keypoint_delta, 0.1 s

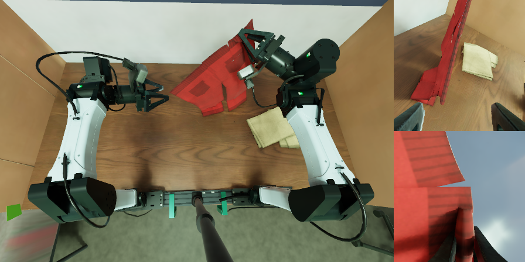R 138 314 376, -77 -13 62, -21 -87 -45, 12. L -102 464 291, 91 32 28, 38 -32 -87, 55. Camera 785, 3 95 32, 100 -4 0

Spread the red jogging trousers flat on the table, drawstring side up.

R500500500497490494502511505 L492498517503495478512488495
